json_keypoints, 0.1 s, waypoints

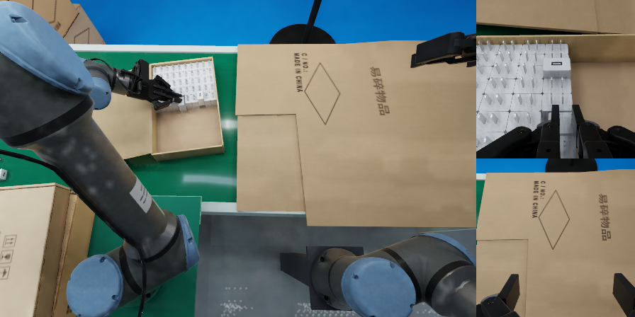R 374 -337 435, 48 0 -88, 2 -100 1, 87. L 580 222 6, 11 -79 -61, -99 -14 0, 14. Camera 80 -3 768, 33 1 -94, 1 -100 0
{"right": {"points": [316.3, -337.6, 540.2, 373.1, -283.6, 434.7, 374.9, -391.1, 435.4]}, "left": {"points": [567.2, 316.2, 78.5, 563.6, 219.4, 5.6, 597.0, 224.2, 5.5]}}

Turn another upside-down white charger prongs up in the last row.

{"right": {"points": [316.3, -337.6, 540.3, 373.1, -283.7, 434.7, 374.9, -391.1, 435.4]}, "left": {"points": [575.2, 316.1, 77.5, 577.9, 220.4, 4.4, 598.1, 223.3, 4.3]}}
